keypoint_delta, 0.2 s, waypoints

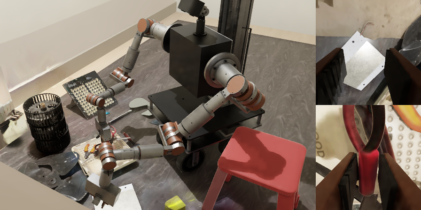R -329 1242 1421, -3 100 -1, -49 0 87, 18. L -259 1129 883, -25 96 12, -87 -28 40, 35. Base. Camera 1386, 0 56 83, 100 0 0

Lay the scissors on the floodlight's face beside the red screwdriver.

R523508465493500515510500482 L501500500503500497495498501 B500500500
